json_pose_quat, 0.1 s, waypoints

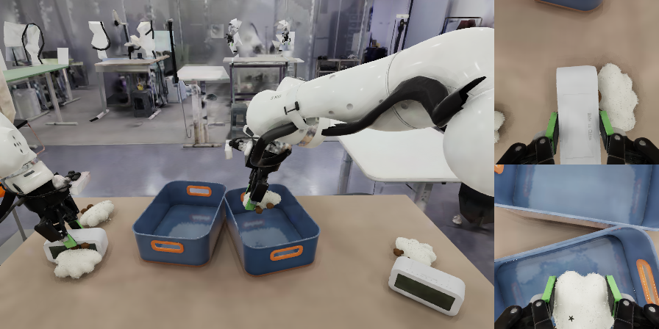R 623 -30 114, -1 35 -94, 100 2 0, 56. L 536 417 64, 5 -34 -94, -99 -13 0, 47. Camera -83 -17 554, 91 -1 -42, -1 -100 0
{"right": {"position": [0.623, -0.030, 0.114], "rotation": [0.125, -0.689, -0.703, -0.123], "gripper": 0.056}, "left": {"position": [0.536, 0.417, 0.064], "rotation": [0.114, 0.740, -0.650, 0.133], "gripper": 0.047}}

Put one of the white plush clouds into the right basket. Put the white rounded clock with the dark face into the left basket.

{"right": {"position": [0.631, -0.002, 0.042], "rotation": [0.129, -0.659, -0.732, -0.115], "gripper": 0.015}, "left": {"position": [0.535, 0.417, 0.065], "rotation": [0.116, 0.737, -0.653, 0.130], "gripper": 0.006}}
